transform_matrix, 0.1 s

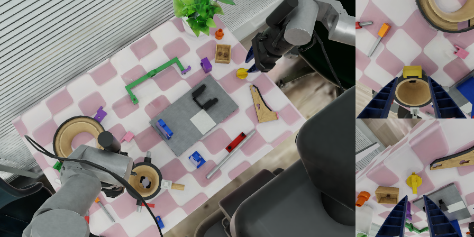R 375 -242 86, 13 23 -96, -85 53 2, 30. L 318 292 113, 0 0 -100, 70 -71 0, 56. Camera 153 208 1120, 20 -15 -97, -59 -81 0
right matrix: -0.512 -0.850 0.125 0.375 -0.818 0.526 0.232 -0.242 -0.263 0.016 -0.965 0.086; gripper: 0.030
left matrix: 0.710 0.704 0.000 0.318 0.704 -0.710 0.004 0.292 0.003 -0.003 -1.000 0.113; gripper: 0.056

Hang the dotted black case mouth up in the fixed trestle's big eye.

right matrix: -0.511 -0.850 0.125 0.375 -0.818 0.526 0.231 -0.242 -0.262 0.015 -0.965 0.086
left matrix: 0.710 0.704 0.000 0.317 0.704 -0.710 0.004 0.292 0.003 -0.003 -1.000 0.095
